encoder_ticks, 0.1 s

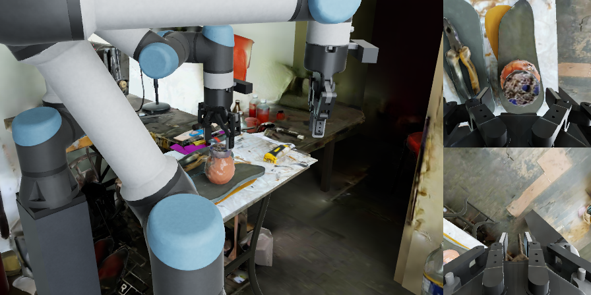R joints -204 -116 117 -88 -90 19, 322 -304 304, -4 1 -100, -68 -73 1, 26. L joints -233 -89 121 -121 -90 -54, 368 34 149, 0 1 -100, 0 -100 -1, 80. Camera -329 -755 596, 61 68 -40, 74 -67 0
-275,724,3376,1046,1021,2260,26,-608,1035,3420,673,1025,1439,80

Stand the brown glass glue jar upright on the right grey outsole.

-275,724,3376,1046,1021,2260,26,-609,1014,3395,713,1025,1438,80
